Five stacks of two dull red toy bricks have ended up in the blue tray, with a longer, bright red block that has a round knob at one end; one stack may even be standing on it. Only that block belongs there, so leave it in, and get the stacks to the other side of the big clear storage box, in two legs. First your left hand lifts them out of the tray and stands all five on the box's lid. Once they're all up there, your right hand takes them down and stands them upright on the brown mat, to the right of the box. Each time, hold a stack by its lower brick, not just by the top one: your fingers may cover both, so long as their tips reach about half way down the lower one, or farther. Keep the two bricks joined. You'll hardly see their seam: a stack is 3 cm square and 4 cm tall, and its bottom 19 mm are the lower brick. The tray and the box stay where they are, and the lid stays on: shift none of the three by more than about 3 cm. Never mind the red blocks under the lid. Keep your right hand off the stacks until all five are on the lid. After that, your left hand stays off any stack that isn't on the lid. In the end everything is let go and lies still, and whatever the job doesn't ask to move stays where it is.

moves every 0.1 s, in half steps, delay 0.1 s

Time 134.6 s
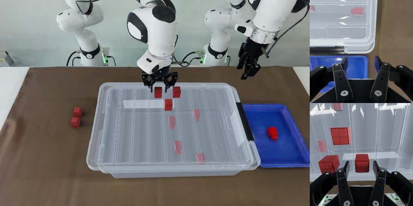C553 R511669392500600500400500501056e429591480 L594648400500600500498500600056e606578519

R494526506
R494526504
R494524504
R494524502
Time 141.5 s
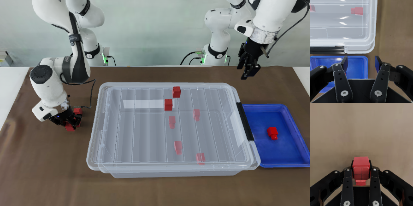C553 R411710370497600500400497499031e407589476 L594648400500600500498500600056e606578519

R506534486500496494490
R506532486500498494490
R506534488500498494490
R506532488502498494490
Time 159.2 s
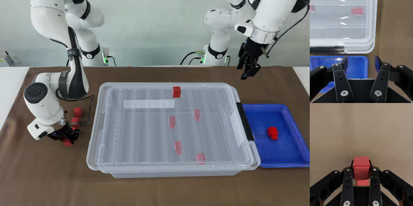C553 R412712353498600500400498500031e408598463 L594648400500600500498500600056e606578519

R498530514500496494490
R498530516500496496490
R500528516500494496490
R500526516500494496490
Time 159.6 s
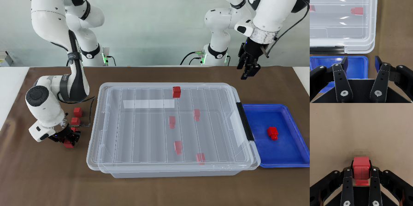C553 R412716352498600500400498500031e408600461 L594648400500600500498500600056e606578519

R500524516500494496490
R500524516502496496490
R500518516502496496490
R500512516502496496490
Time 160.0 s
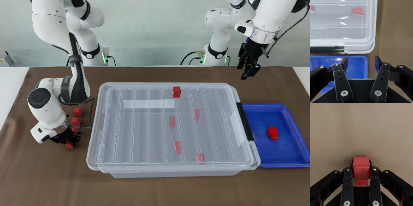C553 R412719353498600500400498500031e409600460 L594648400500600500498500600056e606578519

R500506514500496496490
R500504514500496496490
R500504514500496496490
R500504514500496496490
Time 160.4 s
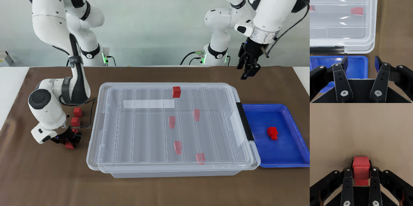C553 R412720353498600500400498500031e409601460 L594648400500600500498500600056e606578519

R500502514500496496490
R500500514
R500500514
R500500514
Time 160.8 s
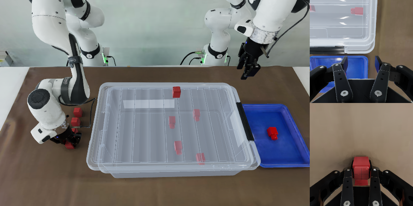C553 R412720353499600499400499499031e408601460 L594648400500600500498500600056e606578519

R502500512
R502500510
R504500506
R504500502
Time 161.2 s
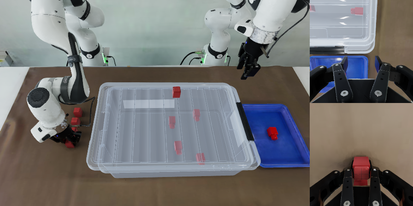C553 R412720354500600500400500498031e408600461 L594648400500600500498500600056e606578519

hold
hold
hold
R502502500502500500525
R502502500502500500525
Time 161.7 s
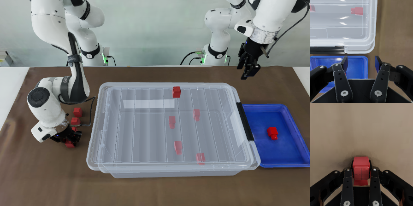C553 R412720354500600500400500498031e408600461 L594648400500600500498500600056e606578519

R502502500502500500525
R500500496500500500515
R496470492
R496442492
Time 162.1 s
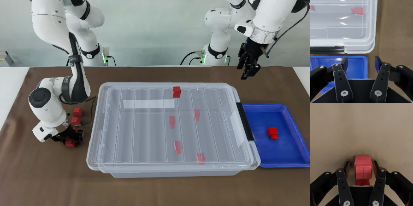C553 R413721355500600501400500498056e408599461 L594648400500600500498500600056e606578519

R502394494
R510354500
R528332509
R541326519
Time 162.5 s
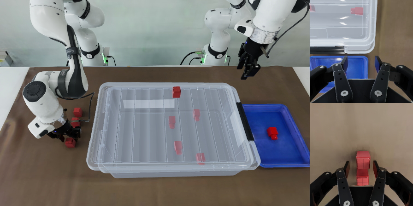C553 R413709355500600501400500497056e408596465 L594648400500600500498500600056e606578519

R557334526
R565344530
R573354532498502502500
R575358534
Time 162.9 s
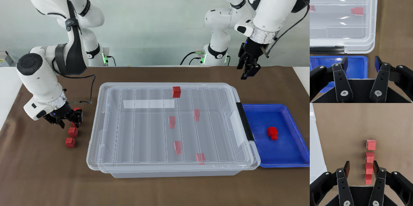C553 R422684359501600501400501496056e408590475 L594648400500600500498500600056e606578519

R587372539
R597384543
R595412543498504504500
R587434539498504504500
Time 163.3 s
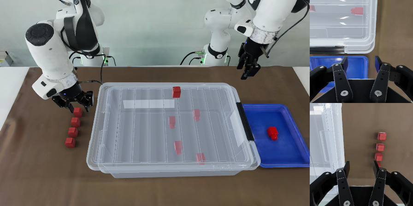C553 R436666366502600501400502495056e410586482 L594648400500600500498500600056e606578519

R577456534498504506500
R573468532498504506500
R573476532498506506500
R573480534498506506500
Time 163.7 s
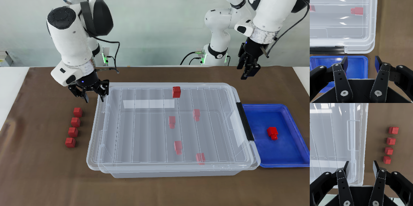C553 R450660373502600501400502494056e413585486 L594648400500600500498500600056e606578519

R575482536498506506500
R573482536498504506500
R573482536496504506500
R573482536496504506500
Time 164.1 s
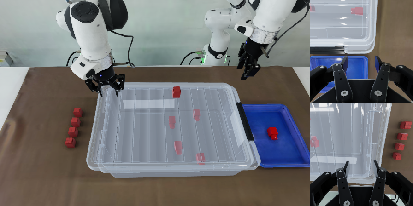C553 R464659379503600502400503494056e415584488 L594648400500600500498500600056e606578519

R547484523496506506500
R541484521496506506500
R536484517496506506500
R536484515494506506500
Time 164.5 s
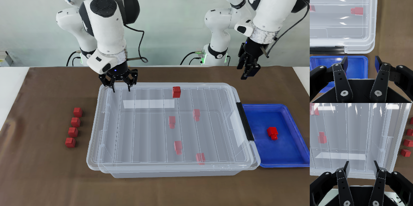C553 R474658384503600503400503493056e416584489 L594648400500600500498500600056e606578519

R526484509494504506500
R522484507494504506500
R516484502494506506500
R514484500494506506500
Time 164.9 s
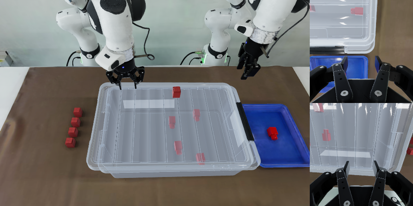C553 R480658388503600503400503493056e417584489 L594648400500600500498500600056e606578519

R514484500494506508500
R512486498494506508500
R512486498494504506500
R510486496496504506500
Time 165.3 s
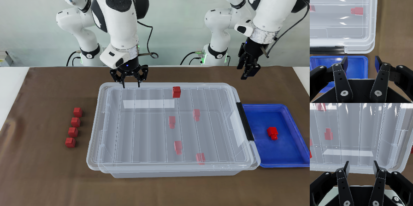C553 R483657389503600502400503493056e418584490 L594648400500600500498500600056e606578519

R510486496496506506500
R506488494496506506500
R502488490494506506500
R498490488494506506500
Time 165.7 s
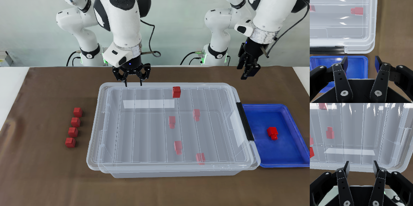C553 R485657391502600503400503493056e418584490 L594648400500600500498500600056e606578519

R496490486494506506500
R496490486494506506500
R496490486494504506500
R498492488496504504500
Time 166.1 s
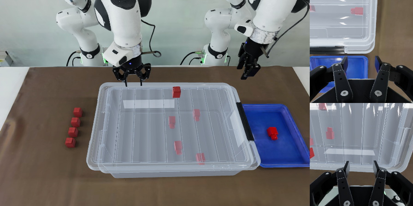C553 R485657390502600502400502494056e418584490 L594648400500600500498500600056e606578519

R498494492
R498498494
R498502496
R500504496
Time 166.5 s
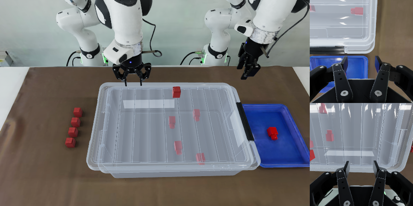C553 R485655389500600500400500495056e419584490 L594648400500600500498500600056e606578519

R500504498
R502504498
hold
hold
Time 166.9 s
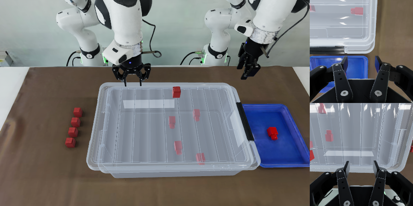C553 R485656389500600500400500496056e419584490 L594648400500600500498500600056e606578519

hold
hold
hold
hold
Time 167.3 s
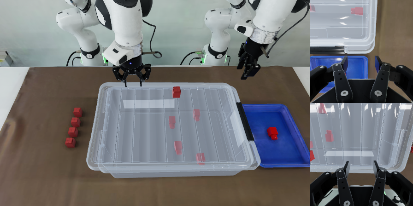C553 R485656389500600500400500496056e419584489 L594648400500600500498500600056e606578519

R500480500
R500460500
R524440503
R548428503
R576448506
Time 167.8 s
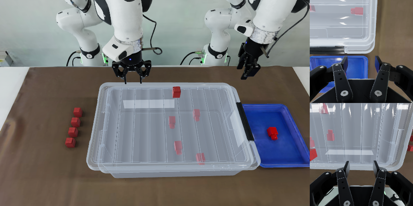C553 R486650389500600500400500495056e420585489 L594648400500600500498500600056e606578519

R594472505
R604500503
R604514499
R602518499
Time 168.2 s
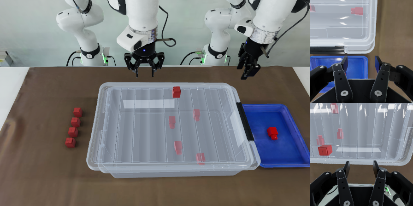C553 R498645392500600500400500495056e424587485 L594648400500600500498500600056e606578519

R600516499
R600514499
R600514501
R594526501
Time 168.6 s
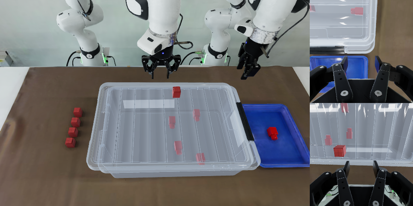C553 R513648393500600500400500495056e431592479 L594648400500600500498500600056e606578519

R590538499
R574558498
R560570496
R540576493
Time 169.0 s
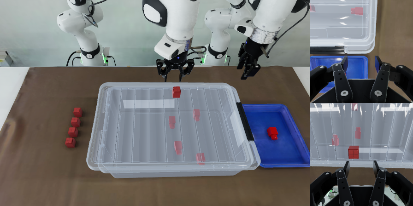C553 R525655394499600501400499495056e438598475 L594648400500600500498500600056e606578519

R526570493
R514560494
R504540498
R500530502
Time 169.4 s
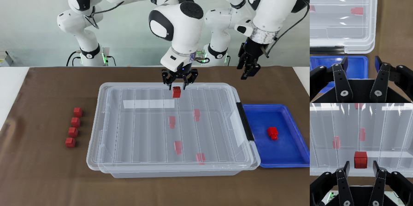C553 R530666393499600501400499495056e441602473 L594648400500600500498500600056e606578519

R498526502
R496526500
R496526500
R494524500
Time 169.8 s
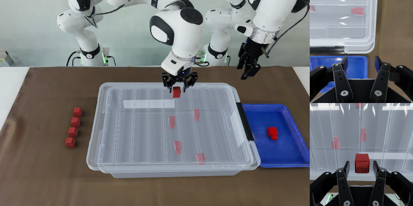C553 R530670393499600501400499495056e441602472 L594648400500600500498500600056e606578519

R494522500
R492520498
R492520498
R492514498
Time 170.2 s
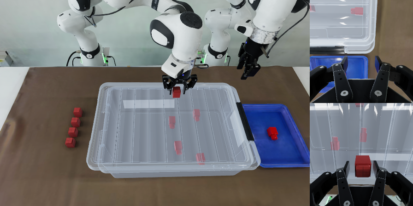C553 R530673394499600501400499495056e441602472 L594648400500600500498500600056e606578519

R492508498
R492504498
R492500498
R492498500
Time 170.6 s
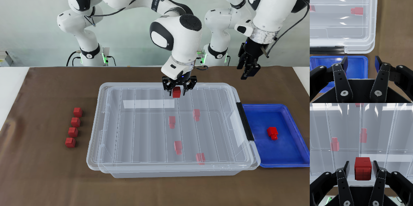C553 R530675393499600501400499495056e441602472 L594648400500600500498500600056e606578519

R492496504
R494492508
R496492508
R498496506
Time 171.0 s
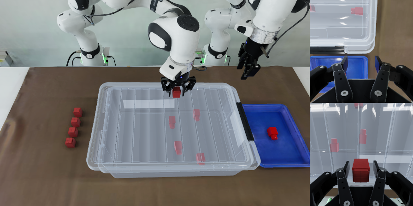C553 R530675393500600500400500495056e440601473 L594648400500600500498500600056e606578519

hold
hold
R502504496
R502502496
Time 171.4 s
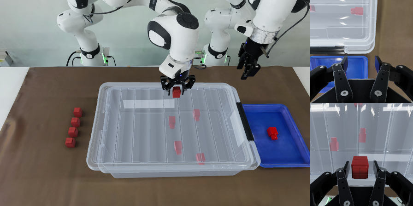C553 R529675394500600500400500495056e439600473 L594648400500600500498500600056e606578519

R502502496
R504502496
R504502498
R504502498
R504502498
R504502498
R504502498500502500460
R504502498500502500460
R504502498500500500460
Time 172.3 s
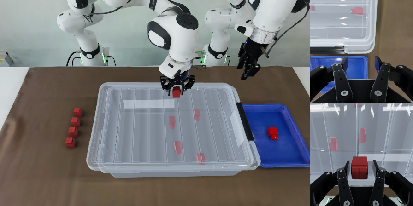C553 R529675394500600500400500496045e439600473 L594648400500600500498500600056e606578519

R504502498500500500463
R504502498500500500469
R504502498500500500469
R504502498500500500469
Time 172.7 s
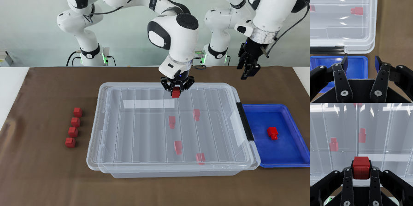C553 R529675394500600500400500496031e439600473 L594648400500600500498500600056e606578519

R504500498
R504500498
hold
hold
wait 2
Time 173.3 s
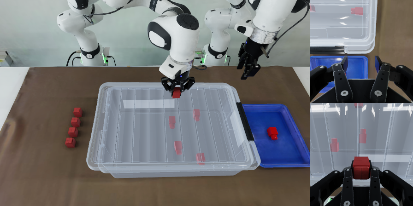C553 R530675393500600500400500496031e440600473 L594648400500600500498500600056e606578519

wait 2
R488460498
R480420493
R454416483
R431428472
